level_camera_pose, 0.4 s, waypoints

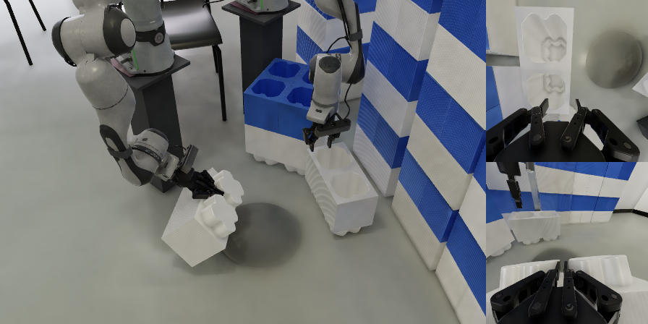R -123 1127 1099, 84 51 -19, -17 -8 -98, 12. L 240 1086 1286, -1 100 4, -96 1 -26, 63. Camera 1353, -2 67 75, 100 4 0
R469782525584551481483492402012 L560772571499600504404501474063

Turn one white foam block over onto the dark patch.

R474778526578560482480497402051 L560771572500600504403501474064
